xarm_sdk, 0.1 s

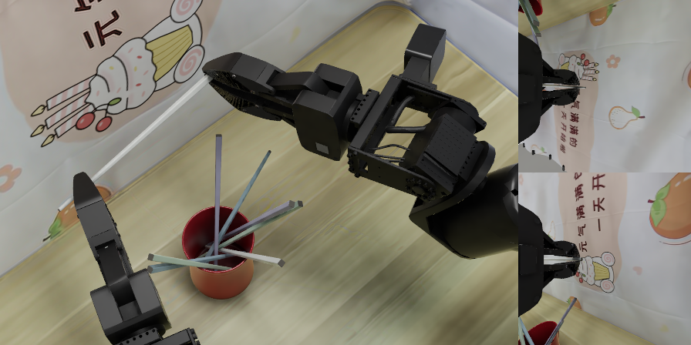R 502 -98 303, 96 19 -20, -20 -4 -98, 8. L 513 82 295, 91 -42 7, -5 6 100, 5. Camera 166 218 949, 30 -35 -89, -76 -65 0
right.set_servo_cartesian([502.2, -97.6, 302.7, -101.6, -0.2, -78.8])
right.set_gripper_position(69)
left.set_servo_cartesian([513.0, 82.3, 294.5, 85.9, 1.6, 65.1])
left.set_gripper_position(43)

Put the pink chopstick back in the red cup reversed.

right.set_servo_cartesian([501.8, -97.1, 301.3, -101.7, 0.1, -78.5])
right.set_gripper_position(0)
left.set_servo_cartesian([498.6, 88.1, 293.0, 85.8, 1.6, 65.1])
left.set_gripper_position(293)
